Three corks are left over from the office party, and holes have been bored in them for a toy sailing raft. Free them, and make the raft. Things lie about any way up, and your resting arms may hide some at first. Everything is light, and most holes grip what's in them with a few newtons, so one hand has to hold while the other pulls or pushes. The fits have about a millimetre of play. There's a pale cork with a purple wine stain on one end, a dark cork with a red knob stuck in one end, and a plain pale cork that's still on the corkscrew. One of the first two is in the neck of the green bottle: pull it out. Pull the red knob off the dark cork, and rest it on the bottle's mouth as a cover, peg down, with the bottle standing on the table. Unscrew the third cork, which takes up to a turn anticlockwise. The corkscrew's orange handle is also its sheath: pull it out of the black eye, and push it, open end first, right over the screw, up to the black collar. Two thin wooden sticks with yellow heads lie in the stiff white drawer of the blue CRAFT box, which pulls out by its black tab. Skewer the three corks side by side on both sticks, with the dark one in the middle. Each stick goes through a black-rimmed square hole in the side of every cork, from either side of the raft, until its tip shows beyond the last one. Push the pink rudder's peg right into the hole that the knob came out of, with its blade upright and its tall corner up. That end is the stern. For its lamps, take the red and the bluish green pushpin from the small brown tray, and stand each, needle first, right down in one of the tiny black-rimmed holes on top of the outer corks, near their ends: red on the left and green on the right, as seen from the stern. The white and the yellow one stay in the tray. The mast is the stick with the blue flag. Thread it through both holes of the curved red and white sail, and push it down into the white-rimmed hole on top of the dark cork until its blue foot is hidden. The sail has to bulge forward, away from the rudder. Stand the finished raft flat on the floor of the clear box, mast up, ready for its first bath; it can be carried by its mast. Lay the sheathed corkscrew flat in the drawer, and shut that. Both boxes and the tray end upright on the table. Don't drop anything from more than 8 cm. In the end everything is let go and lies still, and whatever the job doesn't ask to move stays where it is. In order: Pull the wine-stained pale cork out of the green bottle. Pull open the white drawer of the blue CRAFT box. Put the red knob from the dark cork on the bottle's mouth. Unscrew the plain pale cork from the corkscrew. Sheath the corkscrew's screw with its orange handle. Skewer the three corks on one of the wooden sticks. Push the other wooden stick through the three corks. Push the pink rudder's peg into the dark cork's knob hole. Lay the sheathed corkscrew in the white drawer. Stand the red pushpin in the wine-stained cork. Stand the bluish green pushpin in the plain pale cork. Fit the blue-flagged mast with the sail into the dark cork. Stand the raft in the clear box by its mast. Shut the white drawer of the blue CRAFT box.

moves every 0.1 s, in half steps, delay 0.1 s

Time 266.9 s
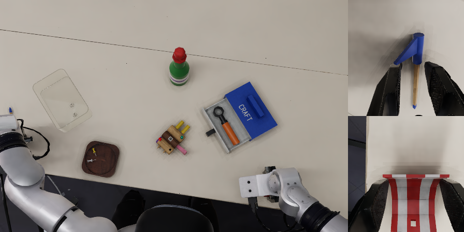C574 R564742269501600501489499599055e582672234 L395742298478598505405480475026e430677267

R499502496 L504496512506500497500
R499502496 L502496512
R499502496 L499494510
R499502496 L499494510
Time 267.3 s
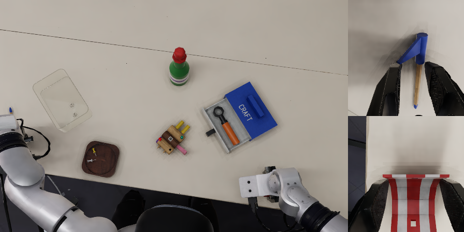C574 R564742269501600501489499599055e582672234 L396742298480598505405482474026e430677267

R499502496 L501496510
R499502496 L497496507
R499502496 L496496503
R499502496 L496496503
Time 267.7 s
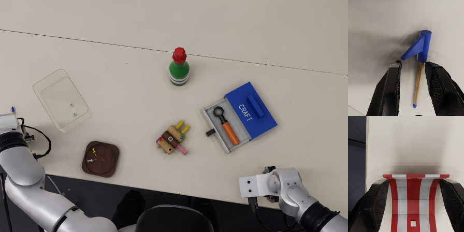C574 R564742269501600501489499599055e582672234 L397742299481598507405483474026e430677267

R499502496 L498496502
R499502496 L496496499
R499502496
R499502496
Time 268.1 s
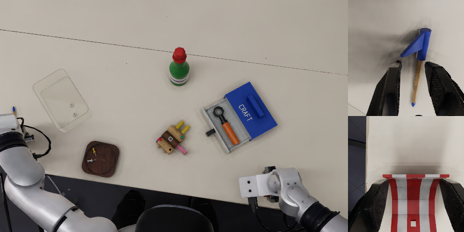C574 R564742269501600501489499599055e582672234 L397741299481598507405483474026e430677267

R499502496
R499502496
R499502496 L497500494500502500494
R499502496 L494498489500504500494
R499502496 L494500487500504500492
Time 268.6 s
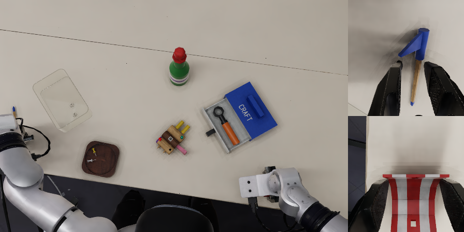C574 R564742269501600501489499599055e582672234 L396741299481598508405483474023e429676267

R499502496 L496502488500504500495
R499502496 L499502494
R499502496
R499502496 L500504500
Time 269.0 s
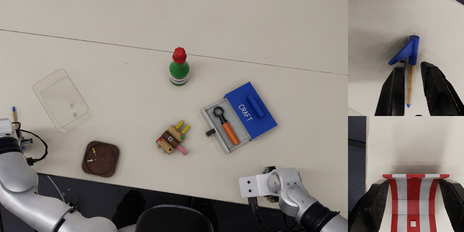C574 R564742269501600501489499599055e582672234 L395741297481598508404483476017e428675264

R499502496 L500506498
R499502496 L500506498
R499502496 L500506500
R499502496 L500504500500500500483
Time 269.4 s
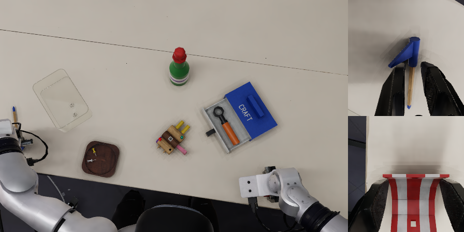C574 R564742269501600501489499599055e582672234 L395741297480598508404483476017e428675264

R499502496 L500504500500500500483
R499502496 L500502498500500500491
R499502496 L500502498498500500491
R499502496 L500502498498500500491
R499502496
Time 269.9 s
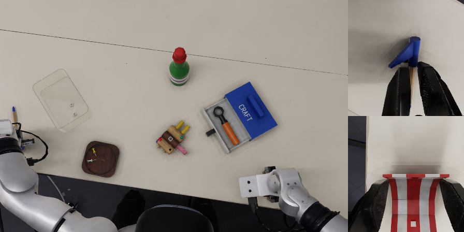C574 R564742269501600501489499599055e582672234 L395742297480598508405483476009e428675264

R499502496
R499502496
R499502496
R499502496
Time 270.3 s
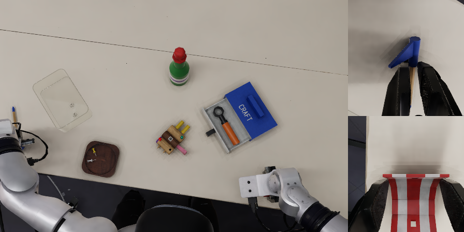C574 R564742269501600501489499599055e582672234 L395742297480598508405483476009e428675264

R499502496
R499502496
R499502496
R499502496
R499502496
R499502496
R499502496
R499502496
R499502496 L502480500503502495491
R499502496 L504458499509502493491
R499502496 L509460505522504483491
R499502496 L509472505531502475491
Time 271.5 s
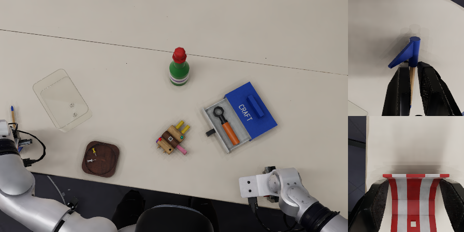C574 R564742269501600501489499599055e582672234 L395738296482598510404485476009e426673262

R499502496 L518482513538502468491
R499502496 L523476519540500468491
L528472522540496468491
R499502496 L530468522541492466491
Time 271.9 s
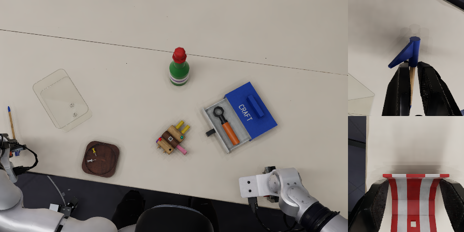C574 R564742269501600501489499599055e582672234 L397736295499596526403505475009e423669255

R497480496501502504490 L532466522539488464491
R497458496501502508490 L534462521537486464491
R486452504506506523490 L535460519533484465491
R474458516511510535490 L537458515529482465491
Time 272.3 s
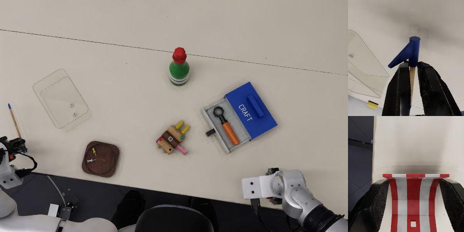C574 R565738267499600501491499600055e582669232 L403732296516588544409530472009e422666250

R459464522512512543490 L539458514525480462491
R452464527513514545490 L542458512522478460491
R442462533513514545490 L542458510518476461491
R437460538515514544490 L546456507514474459491
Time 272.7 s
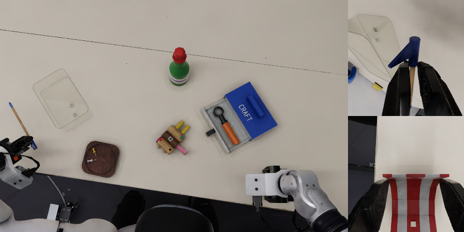C574 R559733270476597506499493600055e582665229 L410727298529577557422553468009e422663247

R429458541514514542490 L548456509510474458491
R424458546516514542490 L550458507506476457491
R446468534512510528490 L533470505502484471491
R446468534510508529490 L531470505500484474491
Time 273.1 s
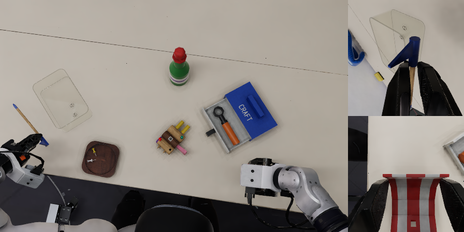C574 R548728275456588515510488599055e582665229 L418721298538567564441571461009e423659245

R437466538513510530490 L535466507500484470491
R443468535512508528490 L531466507500484474491
R443468537510510527490 L535468507496486472491
R433464540513510530490 L539464506494486471491
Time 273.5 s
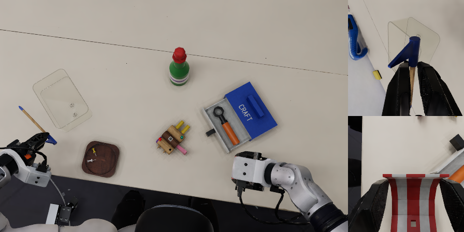C574 R539725280443579521518486597055e582668232 L424718298542563566456577455009e423657243

R441466537510510527490 L536466509496488472491
R441468537510510529490 L538462509494488473491
R433466542513512530490 L542462510491488469491
R443468537512510528490 L538462509492490473491
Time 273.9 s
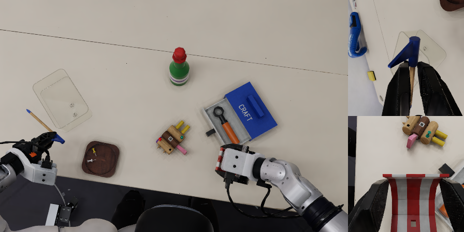C574 R528722285432568528526486596055e582672236 L430714298547560564472580447009e424656242

R445468539512512528490 L542462510490492471491
R435464540513510532490 L546460509487494470491
R442468533510508529490 L540464508492494473491
R447470536512512528490e489548520 L542462508488496472491
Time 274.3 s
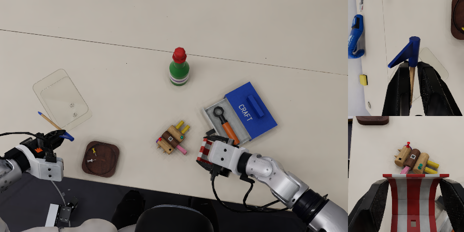C574 R517719290424554535534487593055e581679241 L437710298554558561487578438009e424654241

R441470541513514534490e483560523 L548460507483496468491
R432466545516514542490 L558450510480498461491
R443468549520516539490 L560450509478498461491
R447472540520516539490 L558448512478502461491
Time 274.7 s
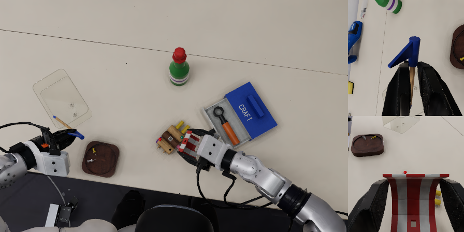C574 R506717295417536543544492590055e577689244 L445706297564555554501569428009e425654242

R455478537520516539490 L558452510476504461491
R468484529518516540490 L556452510474506463491
R473484524518514542490 L556454510475508465491
R489500518517512532490 L554456508473510466491
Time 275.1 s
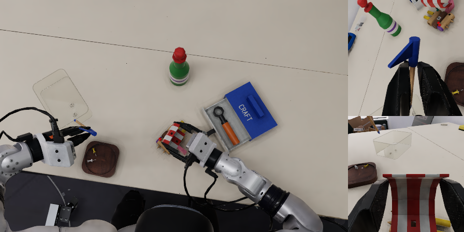C574 R498717300416512553554498584055e571701245 L455700297576549542512553416009e424655243

R494510513516510524490 L554454508473512466491
R499504506512504512490 L552454508473514468491
R498492502509500507490 L550456507473516468491
R498482502509498505490 L547458505475518469491
